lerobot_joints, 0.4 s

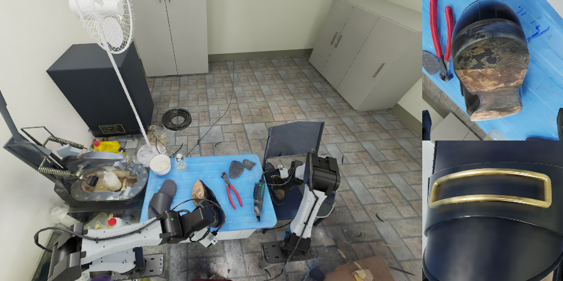R joints -25 124 54 -9 -19 -22, 339 -406 95, 29 22 -93, 2 -98 -22, 81. L joints -75 73 47 -35 -22 77, 141 34 318, 48 -34 -81, -41 73 -55, 97. Camera -110 9 1090, 65 -4 -76, -9 -100 -2
{"right_j1.pos": -24.6, "right_j2.pos": 124.3, "right_j3.pos": 53.5, "right_j4.pos": -8.6, "right_j5.pos": -18.6, "right_j6.pos": -21.8, "right_grip.pos": 82, "left_j1.pos": -74.9, "left_j2.pos": 73.2, "left_j3.pos": 47.3, "left_j4.pos": -34.6, "left_j5.pos": -22.2, "left_j6.pos": 77.3, "left_grip.pos": 99}

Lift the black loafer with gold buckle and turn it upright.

{"right_j1.pos": -24.5, "right_j2.pos": 124.9, "right_j3.pos": 51.5, "right_j4.pos": -8.2, "right_j5.pos": -16.3, "right_j6.pos": -20.0, "right_grip.pos": 40, "left_j1.pos": -75.0, "left_j2.pos": 73.2, "left_j3.pos": 47.3, "left_j4.pos": -34.6, "left_j5.pos": -22.2, "left_j6.pos": 77.3, "left_grip.pos": 100}
